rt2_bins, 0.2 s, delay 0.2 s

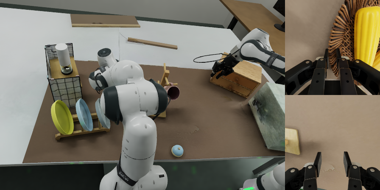R 593 -170 247, 2 28 -96, -7 -96 -28, 42. L 651 444 47, 21 -20 -96, 69 -67 29, 18. Camera -212 522 966, 64 -21 -74, -11 -98 18

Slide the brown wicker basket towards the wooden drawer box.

0 136 145 117 135 127 124 131 133 118 128 129 128 119 255
